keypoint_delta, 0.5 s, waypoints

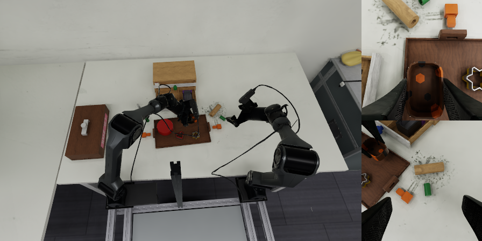R 246 819 498, -46 75 48, 72 0 69, 89. L 40 902 523, 52 85 9, 14 2 -99, 44. Camera 954, -1 87 49, 100 1 0

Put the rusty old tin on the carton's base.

R500500500497500497503500503 L501506497499499507504501485
